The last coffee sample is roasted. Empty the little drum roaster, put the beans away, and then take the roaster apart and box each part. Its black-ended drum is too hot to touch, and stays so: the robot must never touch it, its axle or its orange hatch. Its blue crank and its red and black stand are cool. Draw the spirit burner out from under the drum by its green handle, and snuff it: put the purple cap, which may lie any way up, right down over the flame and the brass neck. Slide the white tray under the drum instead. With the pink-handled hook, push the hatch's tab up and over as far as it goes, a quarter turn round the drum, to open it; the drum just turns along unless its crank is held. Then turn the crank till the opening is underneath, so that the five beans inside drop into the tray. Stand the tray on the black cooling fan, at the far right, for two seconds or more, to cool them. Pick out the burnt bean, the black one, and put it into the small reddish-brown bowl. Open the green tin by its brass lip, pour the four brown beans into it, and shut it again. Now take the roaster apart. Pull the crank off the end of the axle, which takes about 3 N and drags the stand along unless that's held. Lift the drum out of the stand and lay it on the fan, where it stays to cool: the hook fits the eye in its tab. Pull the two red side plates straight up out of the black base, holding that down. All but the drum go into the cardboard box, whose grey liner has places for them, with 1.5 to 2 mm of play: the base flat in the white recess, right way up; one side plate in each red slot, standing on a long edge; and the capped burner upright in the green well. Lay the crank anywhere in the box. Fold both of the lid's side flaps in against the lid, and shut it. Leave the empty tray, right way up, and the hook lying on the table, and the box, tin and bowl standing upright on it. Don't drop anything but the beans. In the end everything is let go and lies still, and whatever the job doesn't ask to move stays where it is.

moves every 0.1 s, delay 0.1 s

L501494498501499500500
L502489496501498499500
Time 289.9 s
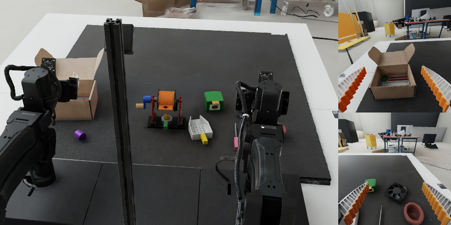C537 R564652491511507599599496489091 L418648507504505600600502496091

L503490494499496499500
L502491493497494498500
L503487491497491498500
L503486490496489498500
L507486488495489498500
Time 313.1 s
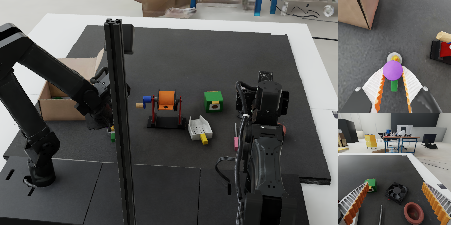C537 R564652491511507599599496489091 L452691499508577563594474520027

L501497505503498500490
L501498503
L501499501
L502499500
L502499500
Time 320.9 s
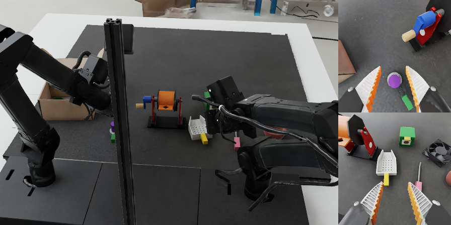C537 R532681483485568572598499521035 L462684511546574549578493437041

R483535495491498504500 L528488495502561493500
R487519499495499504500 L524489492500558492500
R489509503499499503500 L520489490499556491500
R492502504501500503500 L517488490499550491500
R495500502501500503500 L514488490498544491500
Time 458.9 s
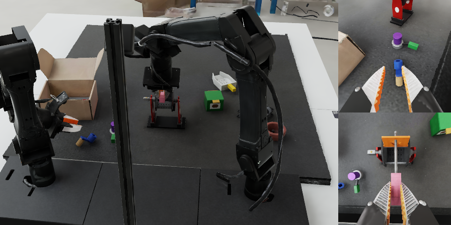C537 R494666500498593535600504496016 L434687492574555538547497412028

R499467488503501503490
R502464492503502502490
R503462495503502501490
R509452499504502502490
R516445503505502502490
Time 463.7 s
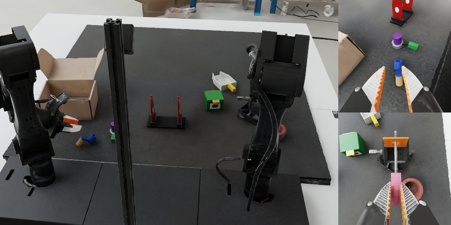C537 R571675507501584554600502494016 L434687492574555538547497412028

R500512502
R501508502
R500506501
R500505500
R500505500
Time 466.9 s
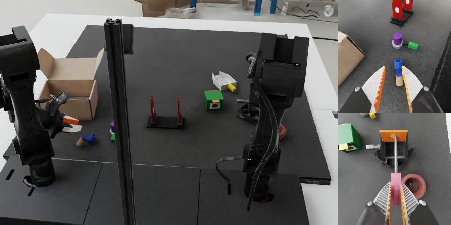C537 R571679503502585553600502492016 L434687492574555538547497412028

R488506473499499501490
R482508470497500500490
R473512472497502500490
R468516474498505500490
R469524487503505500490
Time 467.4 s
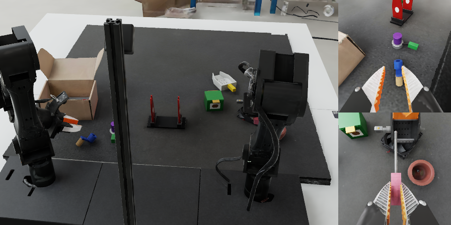C537 R561682493500586552600503496016 L434687492574555538547497412028

R474530500509505500490
R484532507510504500490
R490528512510503500490
R496518515510503500490
R498512515510501500490
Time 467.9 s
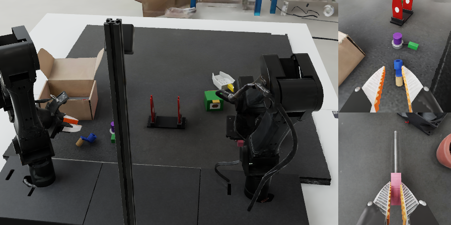C537 R553699486500587549600502496016 L434687492574555538547497412028

R500507513508501500490
R500506510506501500490
R500502510505501500490
R501500507504501500490
R501500504503501500490
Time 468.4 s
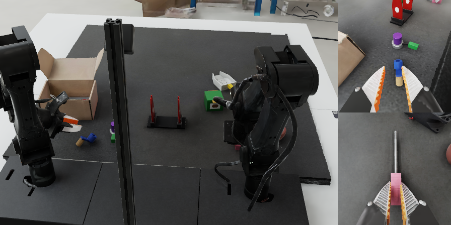C537 R552701489500586552600503496016 L434687492574555538547497412028

R501500503
R501500502503501500521
R501500503503500500521
R501500502502500500518
R501499502
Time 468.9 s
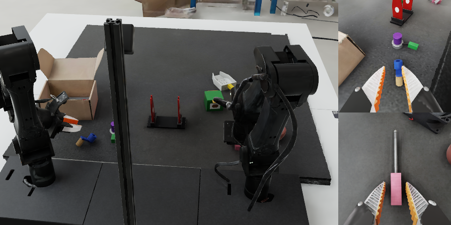C537 R552701489499585553600503496036 L434687492574555538547497412028

R501500501
hold
hold
hold
hold
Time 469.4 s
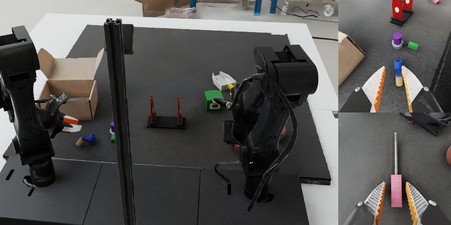C537 R552701489499584554600503496036 L434687492574555538547497412028

hold
R500492501500500500500 L503504499498500503500
R500484502501500500500 L506508498496499505500
R500477498499500500500 L508508501494497509500
R500472493497500500500 L507507503493494512500
R499467490494499500500 L507505509492490516500
R498466486492497500500 L507504513490486518500
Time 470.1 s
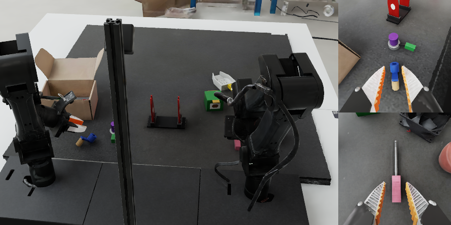C537 R552694490499583556600504496036 L439688492570563534546497411028

R485464503500486503500 L510498516491484520500
R473464520508474506500 L510491521494482521500
R459476530514461508500 L512486526498480521500
R449484537520453509500 L515484529500478521500
R443482547526448510464 L521484530505474517500
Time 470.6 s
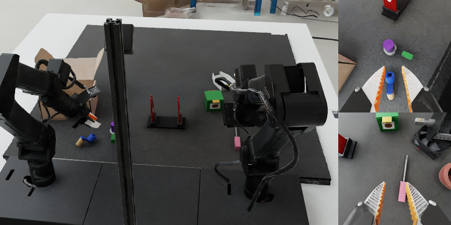C537 R544686494480579558597508523036 L450685494552579531549501413028

R440479552530446511464 L525482534510471514500
R442479549531446512485 L530480535517467510500
R442476549532446513500 L536474540524464506500
R442478544530448514500 L544470540532459499500
R441483534527449514500 L549466539538456493500
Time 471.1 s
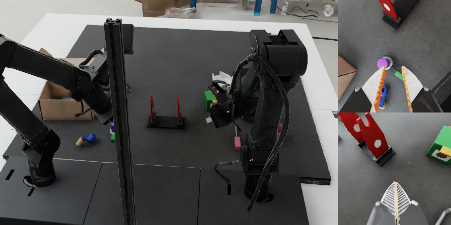C537 R526691506438564546566510575000 L466685496529585544562519424028

R449488523520456513500 L555465535543454482500
R457492515514462512500 L559462532547454472500
R472498511509475507500 L558467526546458462500
R484506508504486502500 L556471521543462455500
R490506500500492501500 L546476516538468452500
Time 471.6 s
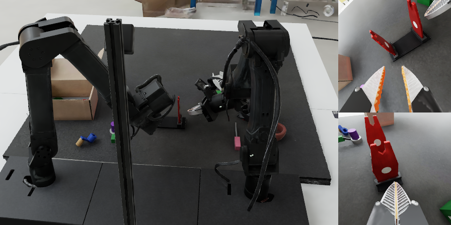C537 R515693515421553530534499594000 L490685501516556581587531462028

R491502498499494502500 L539479513534472452500
R493497500499495503500 L528482509529477458500
R493496500499496503500 L521485507525481464500
R493495500499496503500 L515487505520485471500
R493496499498496503500 L512490504515487475500
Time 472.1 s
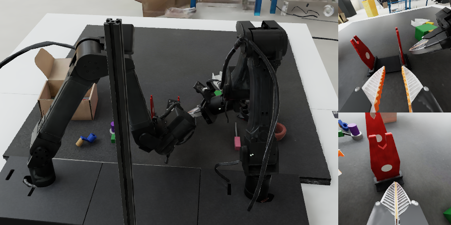C537 R514694515420554528532498595000 L503688503515526595599504483028

R493496498498496503500 L511493505509493485500
R495498496497497503500 L512496505504498492500
R497500495497498502500 L506496504503498496500
R499501497 L502496503502498497500
L500497502502497498500
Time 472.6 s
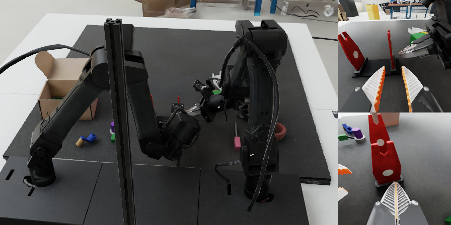C537 R513693515418552525529500596000 L508689503517522596599496484028

L498497502503497498500
L498497502503497498500
L497497502503497498500
L497497502502497498500
L497496502502497498500
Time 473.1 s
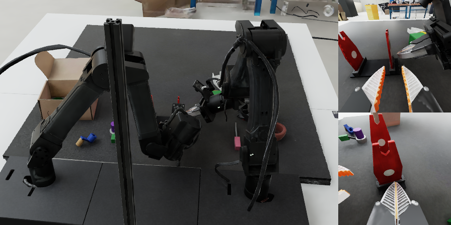C537 R513693515418552524529501596000 L508689503517522596599495483028

L497496501502497498500
L497496501502497498500
L498498501
L498499501
hold
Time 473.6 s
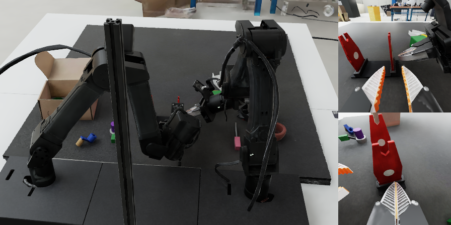C537 R513693515418552524529501596000 L507688504515519597599493486028

hold
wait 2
R499503505502502500500
R498506510503503500500
R497511512504503499500
R496513514505503498500
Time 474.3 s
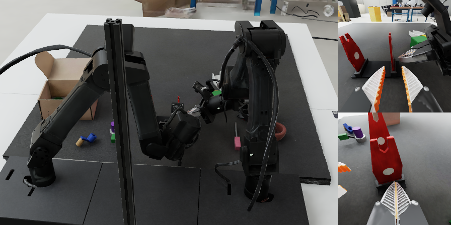C537 R512696515418552524529501596000 L507688504515519597599493486028

R498512512505503498500
R499511511504503498500
R502514501499504497500
R504519491494504496500
R506521489493505494500
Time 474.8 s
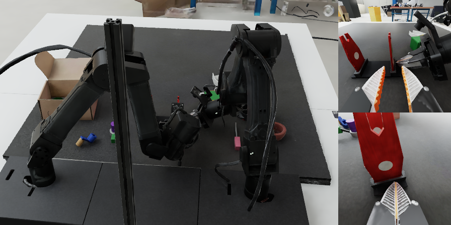C537 R511700516418552525529500596000 L507688504515519597599493486028

R507523488492505493500
R505521491494504494500
R503518493495503495500
R503518493495503495500
R504518493495503495500
R504518493495503495500
R503518493495503495500
R503518493495503495500
R503518493495503495500
R504518493495503495500
R504518493495503495500
R504518493495503495500 L500505512499499501500
R504518493495503495500 L500510524
R503518493495503495500 L502512532499498501500
R503518493495503495500 L506509535499498499500
R504518493495503495500 L509504525501499498500
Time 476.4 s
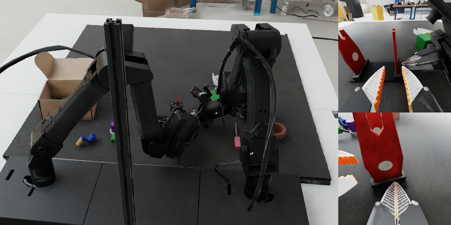C537 R511700516418552525529500596000 L505692512509521597600497491028

R504518493495503495500 L510502516
R504518493495503495500 L508501508
R503518493495503495500 L507500505
R504518493495503495500 L507496505
R504518493495503495500 L507496504
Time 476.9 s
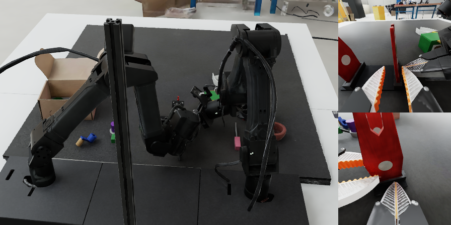C537 R511700516418552525529500596000 L506693515509520598600497491028

R504518493495503495500 L506497504
R504518493495503495500 L506497504
R504518493495503495500 L505498503
R504518493495503495500 L503499502
R504518493495503495500
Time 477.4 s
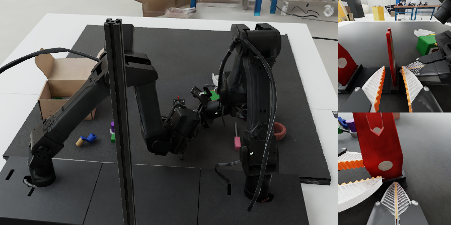C537 R511700516418552525529500596000 L507692516510519598599494490028

R504518493495503495500
R504518493495503495500
R504518493495503495500
R504518493495503495500 L499500500500499501472
R504518493495503495500 L499500500500499501472
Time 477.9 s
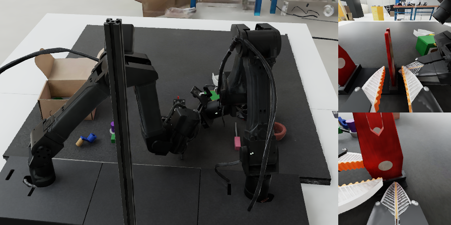C537 R511700516418552525529500596000 L508693516511519598599494490011

R504518493495503495500 L499500500500499501489
R504518493495503495500
R504518493495503495500
R504518493495503495500
R504518493495503495500 L497490499
R504518493495503495500 L495479499
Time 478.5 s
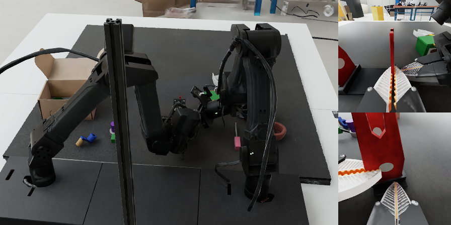C537 R511700516418552525529500596000 L508693516511519598599494490004

R504518493495503495500 L494474499500499502497
R504518493495503495500 L494469499
R504518493495503495500 L497470500
R504516494495503495500 L501470501502499495497
R503512494496502496500 L502473501502499494497
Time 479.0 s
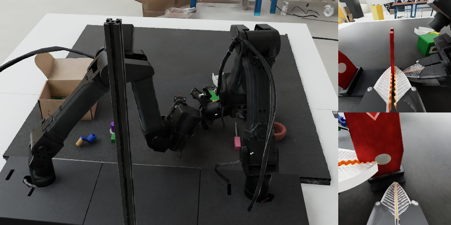C537 R512701516419553525529501596000 L507691516510522597599500490004

R503512494496502497500 L503475501503499494497
R503512494496502497500 L502475501503499494497
R503512494496502497500 L503475501503499493497
R503512494496502496500 L503475501503499493497
R503512494496502496500 L503475501503499493497
R503512494496502497500 L503476501502499494497
R503512494496502497500 L502481500502499494497
R503512494496502496500 L500492499
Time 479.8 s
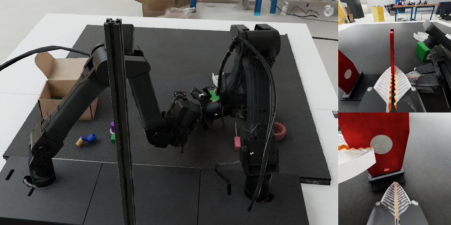C537 R512701516419553525529501596000 L508683516511519598599494490004

R503512494496502496500 L498504499
R503512494496502497500 L498508498
R503512494496502497500 L498508498
R503512494496502497500 L498508498
R503512494496502496500 L498508499
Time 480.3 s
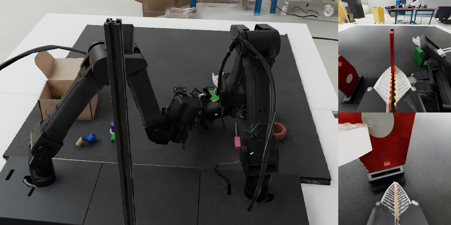C537 R512701516419553525529501596000 L508682516510518598599493491004

R503512494496502496500 L498508499
R503512494496502497500 L498507499
R503512494496502497500 L498507499
R503512494496502496500 L498507499
R503512494496502497500 L499505500
